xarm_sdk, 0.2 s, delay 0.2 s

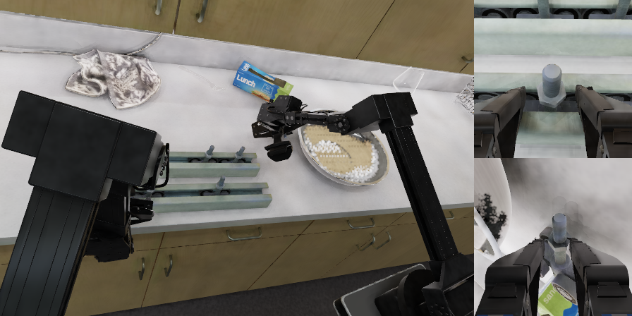R 577 -431 35, 24 -70 -67, 31 71 -64, 20. L 440 106 50, 84 -13 -53, -16 -99 0, 40. Camera 29 193 710, 51 -46 -73, -37 -88 30
right.set_servo_cartesian([576.9, -430.6, 35.2, -136.3, 22.8, 176.9])
right.set_gripper_position(264)
left.set_servo_cartesian([440.0, 106.5, 49.6, -179.6, -57.9, -9.3])
left.set_gripper_position(525)

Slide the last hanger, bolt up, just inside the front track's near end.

right.set_servo_cartesian([569.6, -435.4, 22.5, -136.2, 21.4, 176.6])
left.set_servo_cartesian([430.1, 109.4, 33.0, -179.3, -55.3, -9.6])
left.set_gripper_position(521)
